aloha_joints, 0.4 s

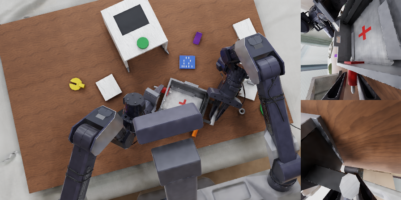R joints 4 131 -74 56 39 14, 207 -209 66, -64 60 -48, -56 -79 -25, 15. L joints -45 135 -55 -67 1 102, 346 -59 60, 51 -68 -53, -44 32 -84, 19. Camera 136 39 1342, 15 -4 -99, -28 -96 0
[-0.781, 2.365, -0.954, -1.172, 0.014, 1.784, 0.21, 0.073, 2.284, -1.299, 0.976, 0.673, 0.243, 0.16]

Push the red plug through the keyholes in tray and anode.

[-0.767, 2.427, -0.912, -1.363, -0.017, 1.810, 0.00, 0.073, 2.284, -1.299, 0.976, 0.673, 0.243, 0.00]
